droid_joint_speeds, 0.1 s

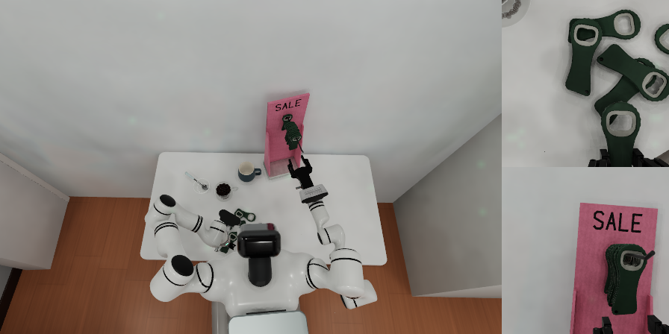R joints -13 115 -110 -109 6 4 5, 461 -176 341, 97 25 -4, 25 -96 10, 47. L joints -61 -92 -2 -106 -43 56 -259, 194 134 46, 8 -4 -100, -53 -85 0, 30. Camera -107 21 1411, 46 0 -89, -3 -100 -1

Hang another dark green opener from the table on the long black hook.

[0.76, -0.23, -0.23, -0.27, -0.53, 1.36, -0.62, 0.36, -0.11, 1.09, -0.57, -0.54, -1.09, -0.44, 1.41, 1.00]
